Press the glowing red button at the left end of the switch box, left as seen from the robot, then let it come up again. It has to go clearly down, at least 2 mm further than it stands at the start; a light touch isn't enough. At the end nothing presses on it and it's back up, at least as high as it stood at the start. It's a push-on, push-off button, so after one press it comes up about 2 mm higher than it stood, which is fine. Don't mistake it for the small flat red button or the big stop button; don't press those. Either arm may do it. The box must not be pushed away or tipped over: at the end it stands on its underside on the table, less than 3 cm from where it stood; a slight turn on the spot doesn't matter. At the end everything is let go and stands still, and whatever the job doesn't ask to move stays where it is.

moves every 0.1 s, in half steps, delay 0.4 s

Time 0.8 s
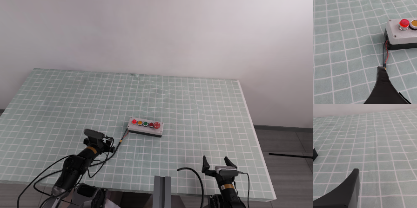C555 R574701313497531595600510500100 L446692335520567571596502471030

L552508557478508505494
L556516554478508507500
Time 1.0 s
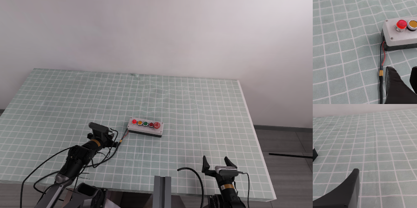C555 R574701313497531595600510500100 L450691340521573565595501468020

L556518552478508507500
L553520551478506507500
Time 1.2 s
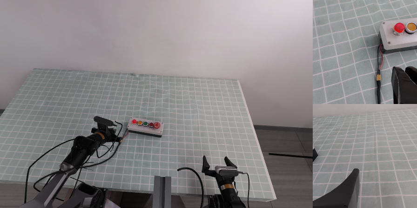C555 R574701313497531595600510500100 L454692345521577560594501465000

L536514534486504505500
L532514526488504503500
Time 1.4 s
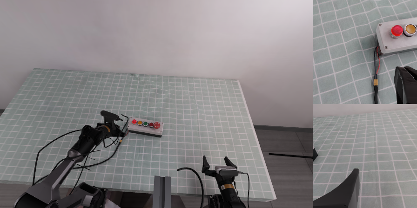C555 R574701313497531595600510500100 L459694351521583552592501462000

L530516522490504503500
L532516522490504505500
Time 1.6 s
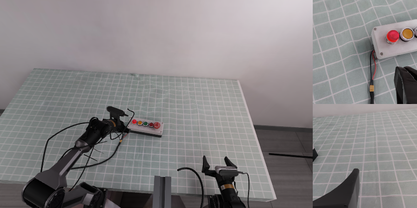C555 R574701313497531595600510500100 L463696355520586547592501460000

L529514516490502503500
L523512514492502503500
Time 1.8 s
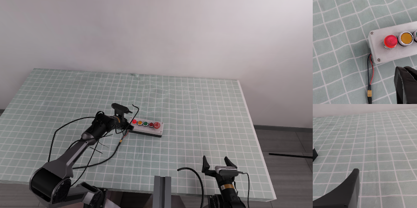C555 R574701313497531595600510500100 L465697357519587545591501459000

L519510513494500502500
L517508511494500502500
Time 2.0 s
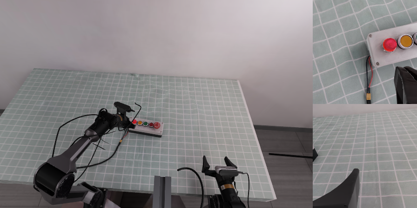C555 R574701313497531595600510500100 L467698359519588543591501458000

L517508511
L515506511494502502500
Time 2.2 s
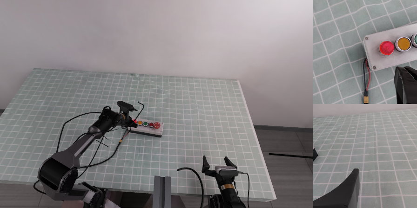C555 R574701313497531595600510500100 L469699360519589541590501457000

L515506511
L511504507
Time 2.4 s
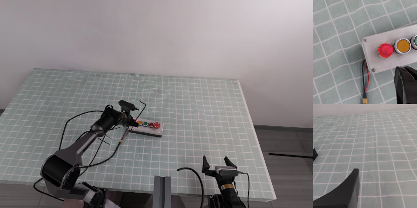C555 R574701313497531595600510500100 L471700361518590539590501457000

L506502504
L504500502
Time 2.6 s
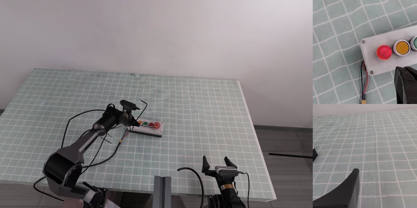C555 R574701313497531595600510500100 L471701361518591538590501457000

L504500502
L504500502
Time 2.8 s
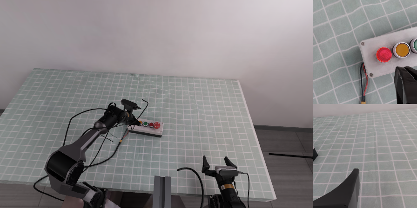C555 R574701313497531595600510500100 L472701362518591537590501456000

L504500502
L504500502
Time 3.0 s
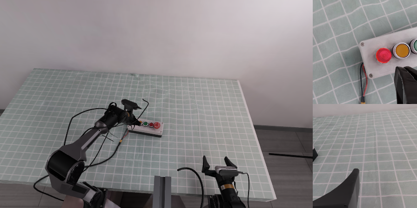C555 R574701313497531595600510500100 L472701362517591537590501456000

L504500502
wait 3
L501508514
L500518528
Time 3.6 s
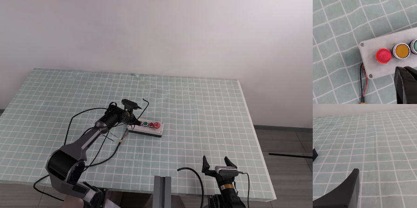C555 R574701313497531595600510500100 L472701362517591537590501456000

L498526534
L498530534
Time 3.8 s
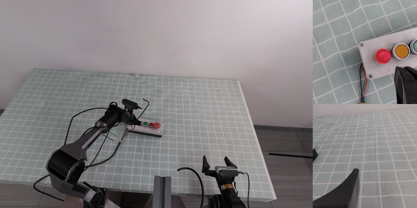C555 R574701313497531595600510500100 L473701362517591537590501456000

L500534526
L501538520
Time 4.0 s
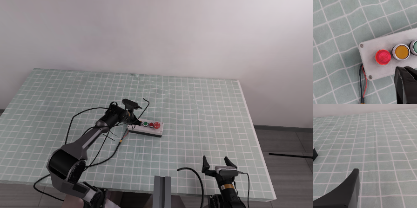C555 R574701313497531595600510500100 L473702363517592536589501455000

L501542512
L498548504
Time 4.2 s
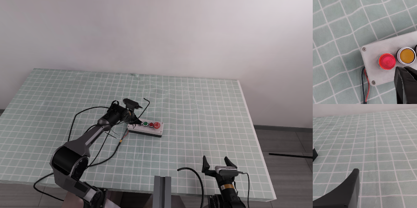C555 R574701313497531595600510500100 L472705366516592536589502455000

L498548502
L498548500
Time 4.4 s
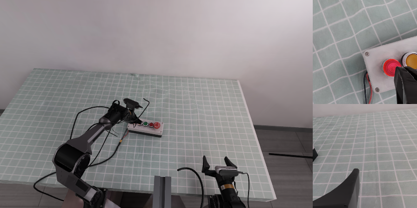C555 R574701313497531595600510500100 L473708368517592537589502455000

L498538500
L494534494
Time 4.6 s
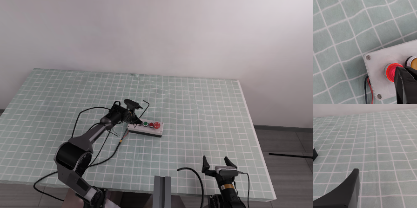C555 R574701313497531595600510500100 L473712368517591537589502455000

L491504489492498503500
L491476487492498503500
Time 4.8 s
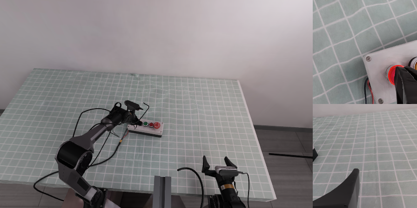C555 R574701313497531595600510500100 L473713369518590539589501455000

L489454483492498503500
L487440481494498500500
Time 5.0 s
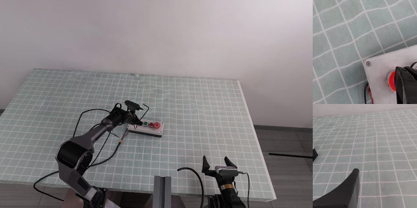C555 R574701313497531595600510500100 L474713370519590540589501455000

L484434471
L484428469
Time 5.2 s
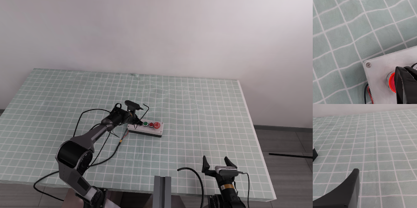C555 R574701313497531595600510500100 L474712370518590540589501455000

L486450475
L493472486
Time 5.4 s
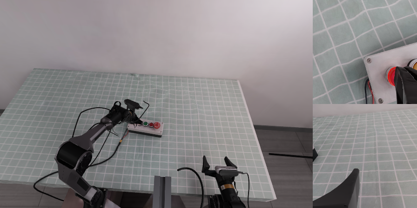C555 R574701313497531595600510500100 L472707368516592536589502455000

L498488494
L500492498
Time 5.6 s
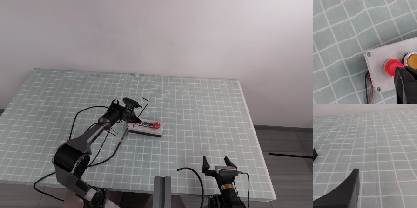C555 R574701313497531595600510500100 L471702366516592536590502456000

L500492498
L500492498
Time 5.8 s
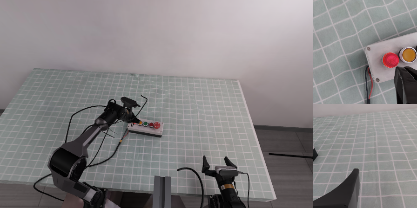C555 R574701313497531595600510500100 L470701365516592536590502456000

L500492498
L500492498
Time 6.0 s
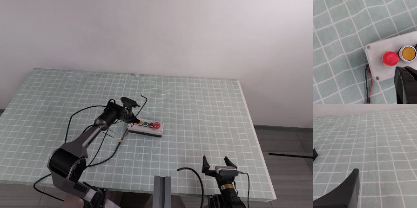C555 R574701313497531595600510500100 L470700365517592536590501456000

L500492498
L500492498
L498496500
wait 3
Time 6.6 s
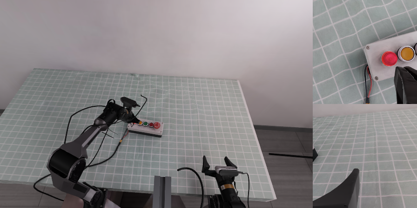C555 R574701313497531595600510500100 L471700364517591537590501456000

L493484486504498498540
L486468471508498495540
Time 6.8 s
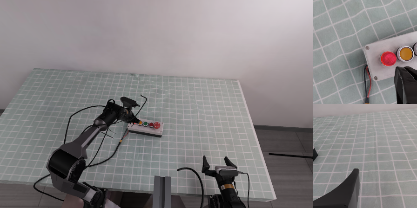C555 R574701313497531595600510500100 L471699364518591537590501455006

L479450455514500493540
L472444448516500493540
L475442452514500493540
L479442457512498493538
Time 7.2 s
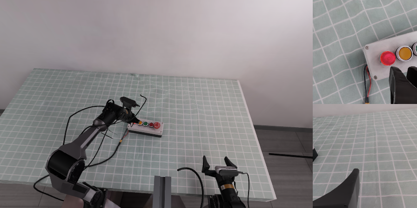C555 R574701313497531595600510500100 L470697363519590539590501456032

L486466471506500498522
L493490484500500500507
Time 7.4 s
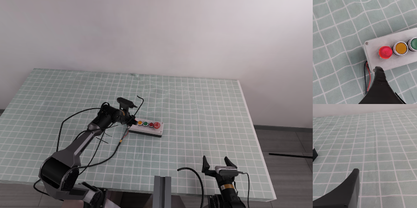C555 R574701313497531595600510500100 L468691359521588543590501456062

L497506492
L500510496
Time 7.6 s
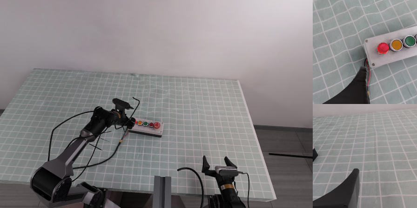C555 R574701313497531595600510500100 L465684355523585548590501456095

L500508496
L500508498
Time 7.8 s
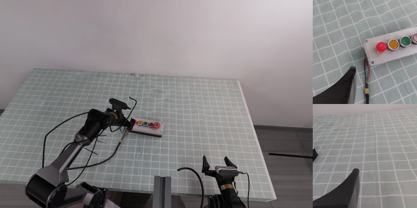C555 R574701313497531595600510500100 L465683354523584549590501456099

L500508498
L500508498
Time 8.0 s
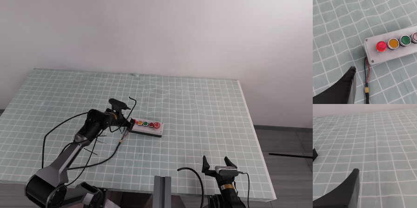C555 R574701313497531595600510500100 L465683354523584548590501456099

L500508498
L500508498
L500508498
L500506498
L502506498
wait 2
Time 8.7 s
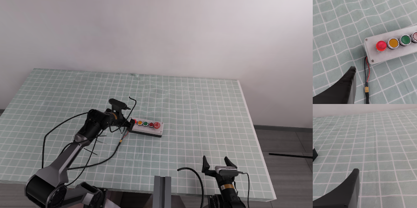C555 R574701313497531595600510500100 L465683354523585548590501456099

hold
hold
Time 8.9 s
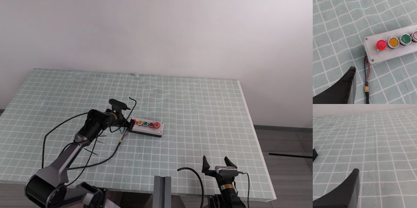C555 R574701313497531595600510500100 L465684353523585548590501456099

hold
hold
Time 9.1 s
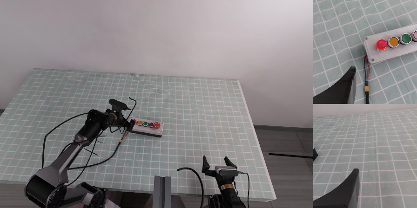C555 R574701313497531595600510500100 L465684353523585548590501456099

hold
hold
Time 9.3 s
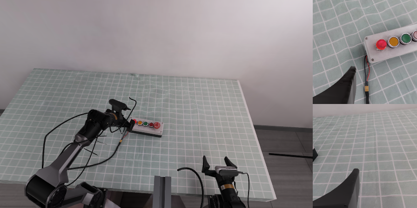C555 R574701313497531595600510500100 L465684353523585548590501456099

hold
hold
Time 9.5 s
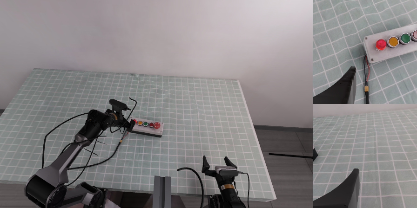C555 R574701313497531595600510500100 L465684353523585548590501456099

hold
hold
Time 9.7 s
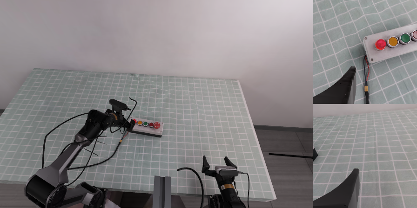C555 R574701313497531595600510500100 L465684353523585548590501456099

hold
hold
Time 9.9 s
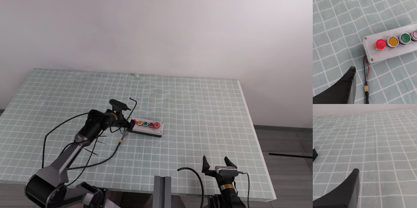C555 R574701313497531595600510500100 L465684353523585547590501456099

done
